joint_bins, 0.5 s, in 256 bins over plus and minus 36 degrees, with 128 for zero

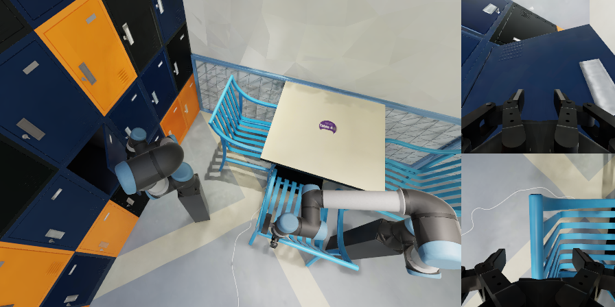R joints -157 -60 84 -114 -90 10, -180 52 127, 0 0 -100, 99 -10 0, 85. L joints -72 -107 153 -149 -61 115, 40 995 104, -20 49 -85, -93 -37 0, 40. Camera -404 227 1270, 48 12 -87, 25 -97 0

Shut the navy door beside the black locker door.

128 128 128 128 128 128 255 152 146 124 95 118 167 120
